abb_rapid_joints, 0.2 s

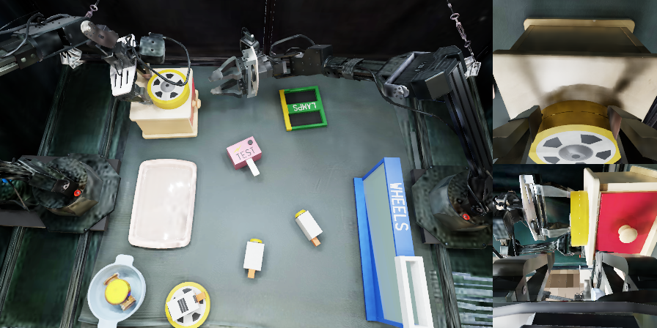R joints -41 49 -14 110 64 -39, 257 130 136, -30 95 0, -1 -1 -100, 47. L joints 63 -15 38 -18 57 65, 238 290 132, 4 -33 -94, 99 11 1, 61. Camera -201 28 784, 36 2 -93, 4 -100 -1
T_ROB_R: MoveAbsJ [-40.8,48.7,-14.2,110.4,63.5,-38.6], vmax, fine, tool0;
T_ROB_R: g_MoveTo 47.2;
T_ROB_L: MoveAbsJ [63.3,-15.1,38.0,-18.4,56.7,65.0], vmax, fine, tool0;
T_ROB_L: g_MoveTo 60.9;

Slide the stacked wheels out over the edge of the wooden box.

T_ROB_R: g_MoveTo 47.5;
T_ROB_L: MoveAbsJ [63.3,-15.7,37.1,-18.3,58.2,64.7], vmax, fine, tool0;
T_ROB_L: g_MoveTo 60.5;
